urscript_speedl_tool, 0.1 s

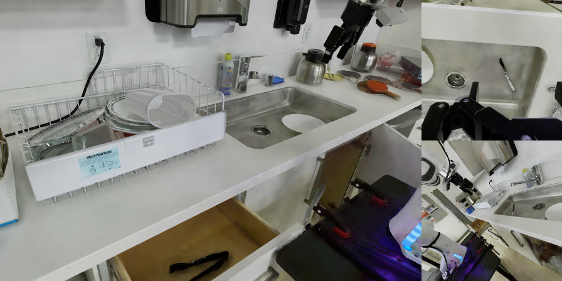R 377 186 836, -15 97 19, -76 1 -65, 88. Camera 499, 3 50 86, 100 -7 0

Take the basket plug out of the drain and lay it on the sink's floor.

speedl(in_tool([-0.071, -0.060, 0.118, 0.04, -0.04, 0.15]), a=5)
rq_move(29)
